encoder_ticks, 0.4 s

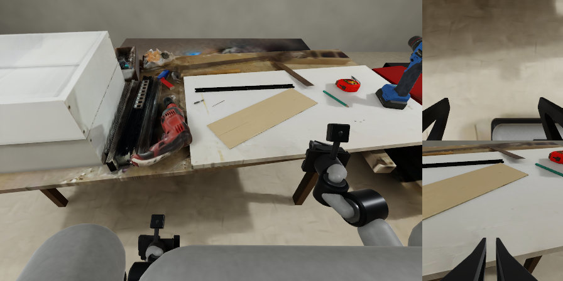R joints 35 34 8 -149 28 28 20, 479 -236 67, 96 -7 -26, -8 -100 -1, 10. L joints 42 20 2 -106 5 21 -2, 335 232 -288, 63 1 -77, 0 -100 -1, 89. Torso joints 584. Base. Camera 64 60 506, 70 0 -72, 1 -100 0
2449,2432,2134,350,2371,2369,2270,10,2525,2271,2076,839,2108,2291,2030,89,584,0,0,2048

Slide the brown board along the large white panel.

2449,2432,2134,350,2371,2369,2270,9,2525,2271,2076,839,2108,2291,2030,89,584,9,-2,2074
